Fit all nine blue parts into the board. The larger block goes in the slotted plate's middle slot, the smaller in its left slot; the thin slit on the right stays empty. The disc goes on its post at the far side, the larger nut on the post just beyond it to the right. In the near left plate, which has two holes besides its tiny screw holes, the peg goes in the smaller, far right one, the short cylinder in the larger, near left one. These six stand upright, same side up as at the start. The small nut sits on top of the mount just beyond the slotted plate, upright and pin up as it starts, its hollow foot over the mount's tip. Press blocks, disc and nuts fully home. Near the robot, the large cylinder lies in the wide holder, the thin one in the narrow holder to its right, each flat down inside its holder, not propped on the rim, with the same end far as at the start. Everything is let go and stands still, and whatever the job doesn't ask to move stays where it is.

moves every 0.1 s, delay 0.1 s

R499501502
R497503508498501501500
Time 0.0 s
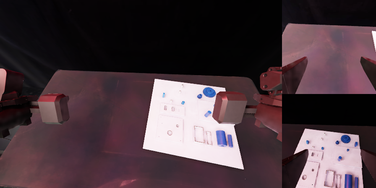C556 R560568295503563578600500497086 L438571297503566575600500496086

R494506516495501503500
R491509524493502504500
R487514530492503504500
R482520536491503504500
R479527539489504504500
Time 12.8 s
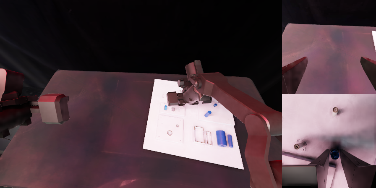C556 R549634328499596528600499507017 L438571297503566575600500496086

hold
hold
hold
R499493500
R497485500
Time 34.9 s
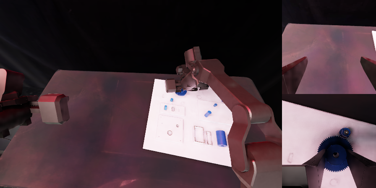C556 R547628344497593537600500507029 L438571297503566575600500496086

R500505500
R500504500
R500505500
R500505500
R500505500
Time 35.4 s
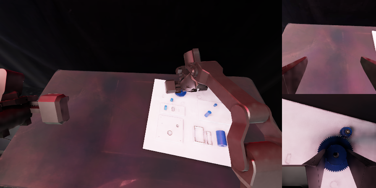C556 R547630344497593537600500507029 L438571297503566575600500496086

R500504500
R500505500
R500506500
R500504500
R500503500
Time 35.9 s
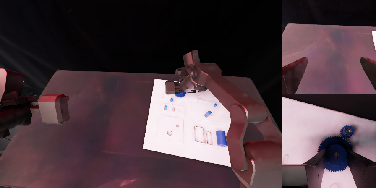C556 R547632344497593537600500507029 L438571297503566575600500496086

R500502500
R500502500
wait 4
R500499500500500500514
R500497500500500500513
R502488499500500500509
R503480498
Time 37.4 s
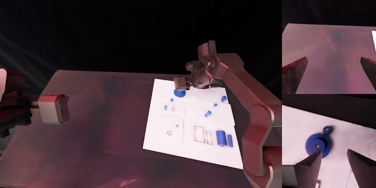C556 R556621342498593537600500507041 L438571297503566575600500496086

hold
hold
R500498500
hold
hold
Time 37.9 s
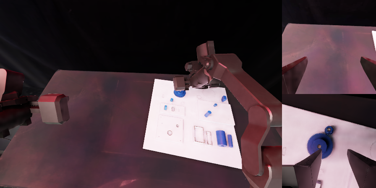C556 R555621342497593537600500508041 L438571297503566575600500496086

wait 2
R513501499499503500500
R548507494497509499500
R587511485494515500500
R607515475493519500500
R598512469494517501500
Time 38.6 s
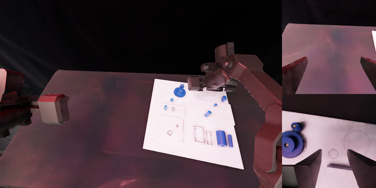C556 R578624339503595532600500493041 L438571297503566575600500496086

R565508476496512501500
R527504489498505500500
R503502498
R497501500
hold
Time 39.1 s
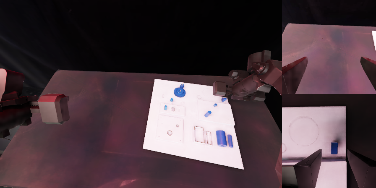C556 R599627331506596527598499479041 L438571297503566575600500496086

hold
hold
hold
R501506502
R502517505500502500500
R502522506
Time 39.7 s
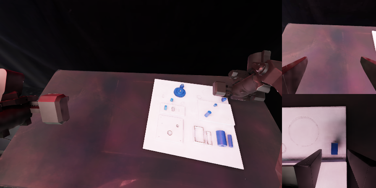C556 R599627331506596527598499479041 L438571297503566575600500496086

R500514503
R500504501
hold
hold
hold
R501500500500501500464
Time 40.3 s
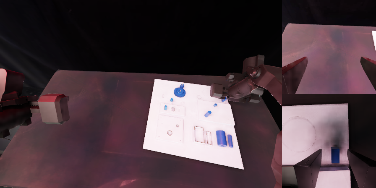C556 R600633332506596527597500477041 L438571297503566575600500496086

R500500499500501501464
R500500500500500500478
hold
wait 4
R498491499
R495482499
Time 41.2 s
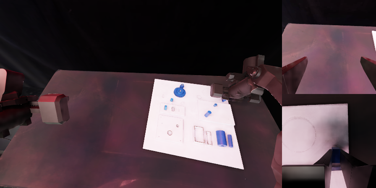C556 R600633332507596527597500477008 L438571297503566575600500496086

R485475497
R475473495
R482485496
R494495498
hold
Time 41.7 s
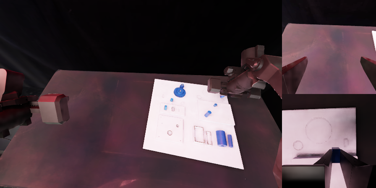C556 R592622331507596527597500477008 L438571297503566575600500496086

hold
hold
hold
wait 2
R491502501
R468504502499500501500
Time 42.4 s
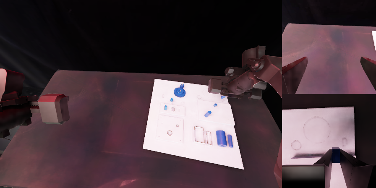C556 R593623331507596527597500477008 L438571297503566575600500496086

R440506501499499501500
R416507496500498501500
R406509488
R406511479500498501500
R416510473500498500500
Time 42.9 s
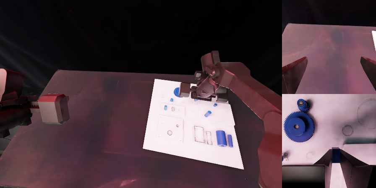C556 R557626328505596526598500480008 L438571297503566575600500496086

R436508473501498500500
R461505482
R486502492
R499499499
R501499500
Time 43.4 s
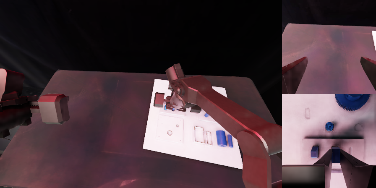C556 R535629319505596527598500482008 L438571297503566575600500496086

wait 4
R500502500
R500504499
R500503500
R500503500
R499504500
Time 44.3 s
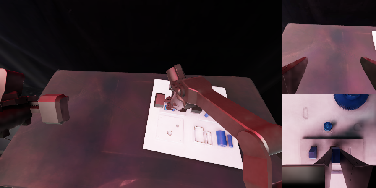C556 R535630319505596527598500482008 L438571297503566575600500496086

R500505500
R500504500
R499503500
R499504500
R500504500
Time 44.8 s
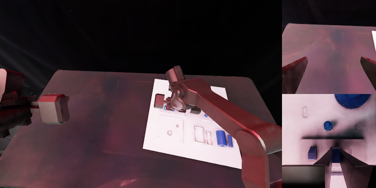C556 R535631319505596528598500482008 L438571297503566575600500496086

R500504500
R500505501
R500504500
R500503500
R500503500
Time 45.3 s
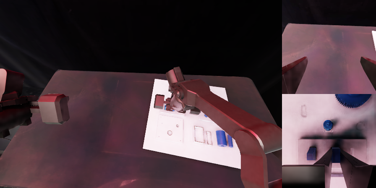C556 R535632319505596528598500482008 L438571297503566575600500496086

R500503499
R500503500
R500502500
hold
R500502500
R500502500
R500500500499500500512
R500497500499500500512
R502484499500500500510
R503472498
R512470496
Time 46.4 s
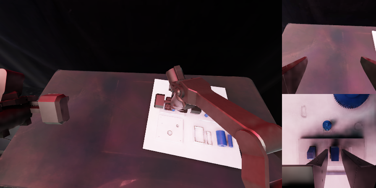C556 R536629319506596527598499482021 L438571297503566575600500496086

R520475494
R524479493499500500513
R524480492499500500513
R514486495500500500507
R504495498
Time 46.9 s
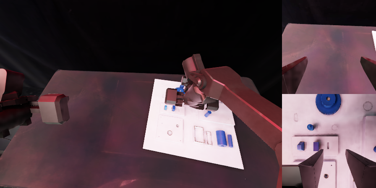C556 R546617316506596527598499481034 L438571297503566575600500496086

hold
hold
hold
R508502499
R528505495500498500500
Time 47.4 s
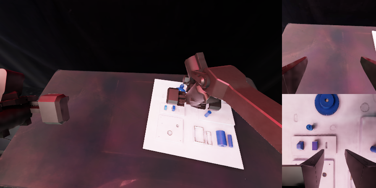C556 R546617316506596527598499481033 L438571297503566575600500496086

R549508489500497500500
R559510483500496500500
R555510480500496500500
R536507484500497500500
R514502493
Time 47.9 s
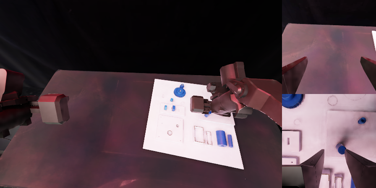C556 R570621309504596527599500486033 L438571297503566575600500496086

R502499500
hold
hold
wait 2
R501507502
R500520506
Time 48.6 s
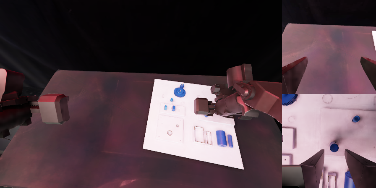C556 R571621308504596527599500487033 L438571297503566575600500496086

R501524506
R501514503
R500504501
R500500500
hold
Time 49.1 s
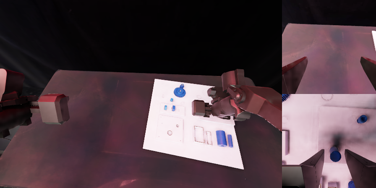C556 R572628310504596527599500487033 L438571297503566575600500496086

hold
R500500500500500500474
R500500500500500500474
R500500500500500500488
hold
hold
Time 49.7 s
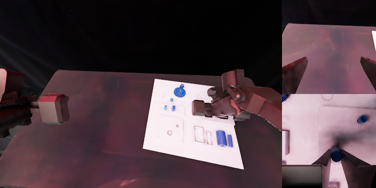C556 R572628310504596527599500487012 L438571297503566575600500496086

hold
R500492500500500500504
R500484500
R488478495
R477476490
R482486492
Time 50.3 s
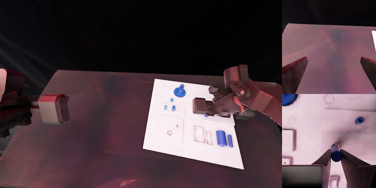C556 R571623309503596527599500487012 L438571297503566575600500496086

R495495497
hold
hold
hold
hold
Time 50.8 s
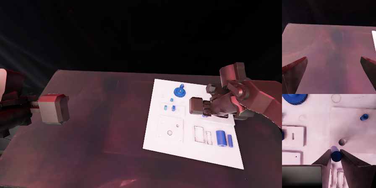C556 R566619307503596527599500487012 L438571297503566575600500496086

R490502498500497500500
R465504492499489500500
R437508481498480500500
R421510471498474500500
R422511463498473500500
R435509463499476500500
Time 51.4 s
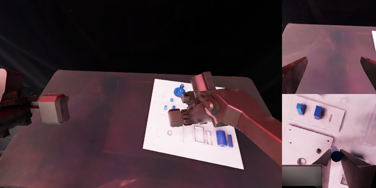C556 R541622299496597525599500515012 L438571297503566575600500496086

R460506472499484499500
R484503487500493500500
R498500498
hold
hold
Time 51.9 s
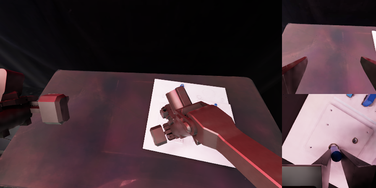C556 R527624290492597523594500533012 L438571297503566575600500496086

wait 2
R500502499
R500504499
R500505499
R500504500
R500505500
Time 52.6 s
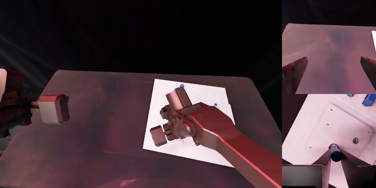C556 R527625290492597523594500533012 L438571297503566575600500496086

R500504500
R500504499
R500505499502500500500
R501505499
R501504499
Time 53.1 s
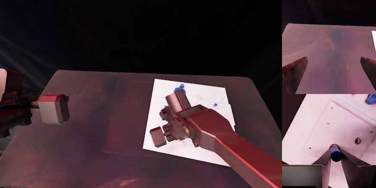C556 R527627290491597524594500534012 L438571297503566575600500496086

R501504500501500501500
R500504499
R501503499
R501502499
R501502499
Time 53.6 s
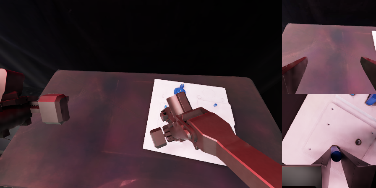C556 R527627290490596527594500534012 L438571297503566575600500496086

R500503499
R501502499
R501502499
R501502499
R500502499
R500500499499501499514
R500497499500500499514
R501487499500500500510
R501477500
R507476505500500500505
R513482508500500500505
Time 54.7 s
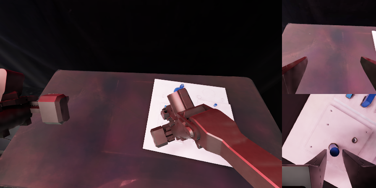C556 R528622290491596526594500534026 L438571297503566575600500496086

R510490506
R504497502
hold
hold
hold
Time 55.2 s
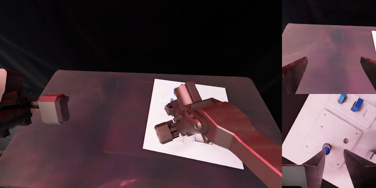C556 R531619291491596526594500534030 L438571297503566575600500496086

R503499505500502500500
R516499519499507500500
R534499535499513500500
R553501546498519499500
R567505550498522499500
R578508547497524500500
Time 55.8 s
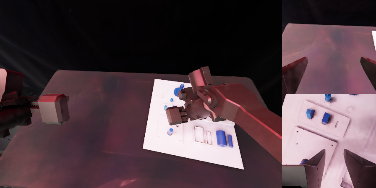C556 R546619306496597525599500515030 L438571297503566575600500496086

R583512538497523500500
R581513527498521500500
R566512517498517500500
R541508509499511500500
R516503503499504500500
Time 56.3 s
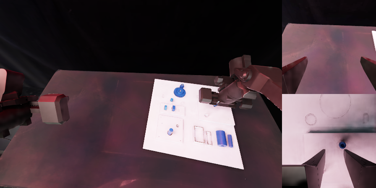C556 R583626321504598521598500480030 L438571297503566575600500496086

R503500501
hold
hold
hold
R500505502
R501516503
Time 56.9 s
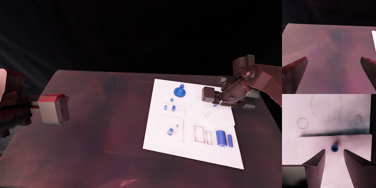C556 R585626321505598520597500478030 L438571297503566575600500496086

R501519503
R501511501
R501502501
hold
hold
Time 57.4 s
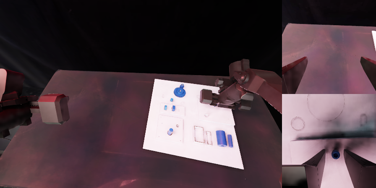C556 R585631322505598520597500478030 L438571297503566575600500496086

hold
hold
R500500500500500500476
R500500500500500500476
R500500500500500500489
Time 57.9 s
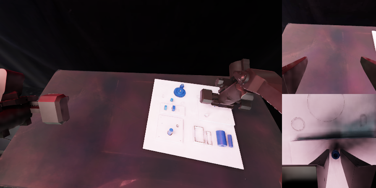C556 R585631322505598520598500478013 L438571297503566575600500496086

hold
hold
hold
R500491499
R500484499
R488477494
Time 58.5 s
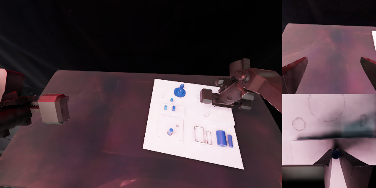C556 R585630322504598520598500478009 L438571297503566575600500496086

R477475489
R482485491
R494496496
hold
hold
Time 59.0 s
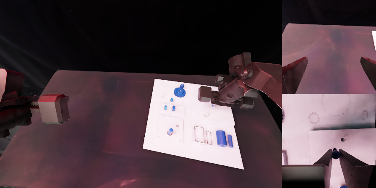C556 R579622319505598520598500478009 L438571297503566575600500496086

hold
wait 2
R488501498500497500500
R460504491498490500500
R429508478496481501500
R412511464496475501500
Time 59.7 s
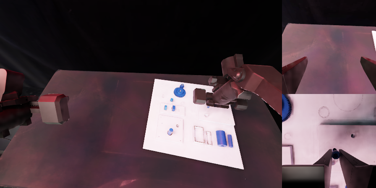C556 R569623316503598519599499486009 L438571297503566575600500496086

R414512454496474500500
R430511454496478499500
R458508466497486499500
R484504485499494500500
R498500497
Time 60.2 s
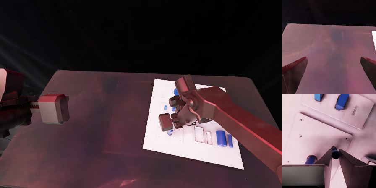C556 R537628298497599513598500522009 L438571297503566575600500496086

hold
hold
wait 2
R500502499498500500500
R500504499497500499500
R500505500
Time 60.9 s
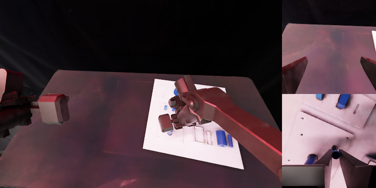C556 R537628298497599512598500522009 L438571297503566575600500496086

R501505501
R500505501
R500503500
R501504499502500501500
R500505499505500501500
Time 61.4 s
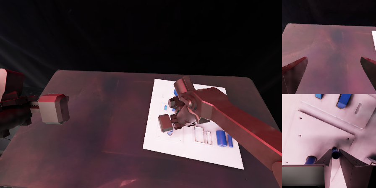C556 R537629298498599512598500522009 L438571297503566575600500496086

R500505499505500501500
R501504499504500501500
R500504500504500501500
R500504499
R500503499
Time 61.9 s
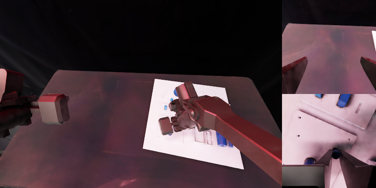C556 R537631298496598519598500522009 L438571297503566575600500496086

R501502499
R500502499
R500502499
hold
R500502499
R500502499
R500502499
R500500499500500500513
R500498499500500500513
R501489499500500500510
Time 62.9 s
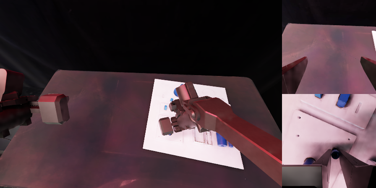C556 R537631297496598520598500522018 L438571297503566575600500496086

R503480500
R515473495500500500523
R528472490500500500523
R521483493500500500512
R507494498
